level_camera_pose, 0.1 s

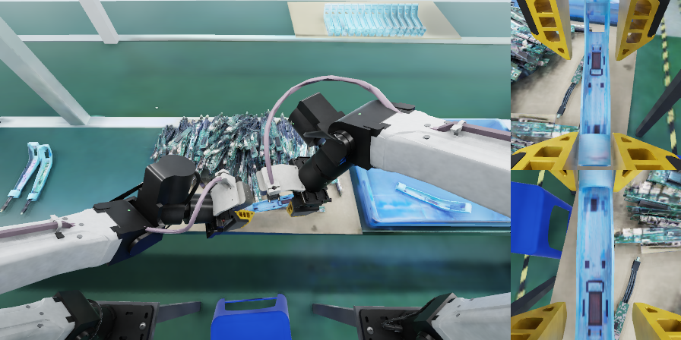R 69 458 186, -38 92 -8, -22 -1 98, 42. L -19 464 164, 85 50 18, 21 1 -98, 20. Camera 559, 0 87 49, 100 1 0
R517615296462592492478499598042 L495616291585550518521501402020

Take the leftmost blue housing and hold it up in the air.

R516607299459591497478493597042 L495616291585550518521501402008
